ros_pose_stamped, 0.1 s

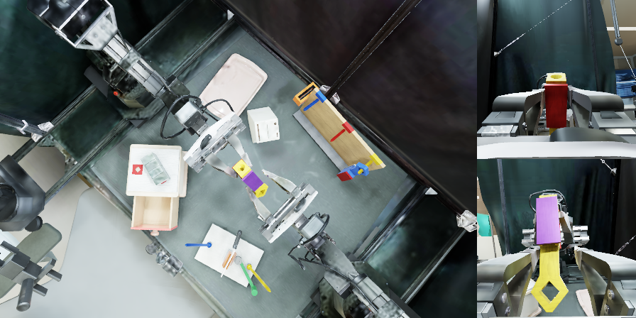R 26 -24 303, 1 97 25, 100 -1 -2, 42. L 18 19 347, -7 -85 51, -100 5 -5, 24. Camera -29 -15 885, 11 10 -99, 69 -72 0
right_pose: {position: {x: 0.0263, y: -0.0243, z: 0.3030}, orientation: {x: -0.439, y: -0.427, z: -0.558, w: 0.560}}
right_gripper: {position: 0.0424}
left_pose: {position: {x: 0.0183, y: 0.0191, z: 0.3475}, orientation: {x: 0.324, y: -0.371, z: 0.608, w: 0.623}}
left_gripper: {position: 0.0240}

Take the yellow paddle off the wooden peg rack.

right_pose: {position: {x: 0.0238, y: -0.0264, z: 0.3022}, orientation: {x: -0.437, y: -0.430, z: -0.555, w: 0.562}}
right_gripper: {position: 0.0429}
left_pose: {position: {x: 0.0199, y: 0.0202, z: 0.3475}, orientation: {x: 0.325, y: -0.366, z: 0.610, w: 0.623}}
left_gripper: {position: 0.0000}
